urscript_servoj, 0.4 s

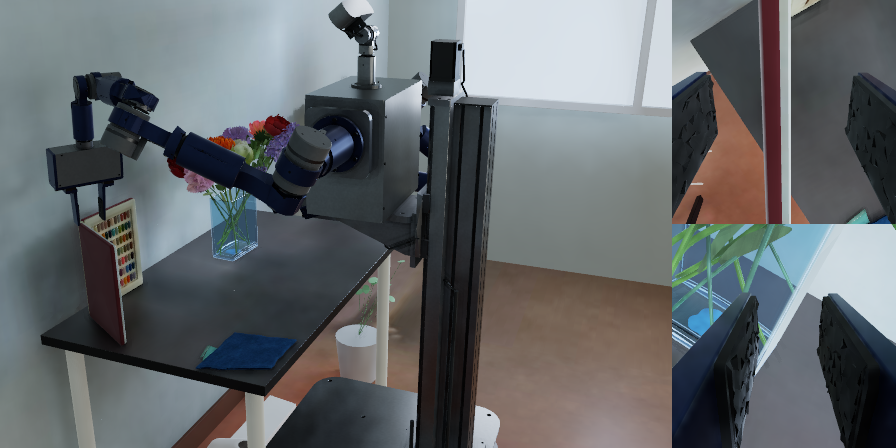R joints -135 64 106 -141 32 27 -25, 446 -319 137, 92 19 -34, 32 -88 37, 23. L joints -27 73 30 -60 -122 78 -5, 628 281 277, 12 -8 -99, -51 -86 0, 51. Torso joints 507. Base. Camera -492 1564 844, 35 -87 -34, -93 -37 0
servoj([-2.3607, 1.1209, 1.8548, -2.4693, 0.5565, 0.4754, -0.4387]) # right
rq_move(187) # right
servoj([-0.4773, 1.2711, 0.5173, -1.0524, -2.1349, 1.3667, -0.0819]) # left
rq_move(103) # left
set_torso([0.507])
set_base([0.000, 0.000, 0.0000])

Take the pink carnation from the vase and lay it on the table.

servoj([-2.3314, 1.0927, 1.7883, -2.4562, 0.5565, 0.4660, -0.4733]) # right
rq_move(190) # right
servoj([-0.4865, 1.2629, 0.5054, -1.0434, -2.1454, 1.3813, -0.0577]) # left
rq_move(101) # left
set_base([0.000, 0.000, -0.0002])
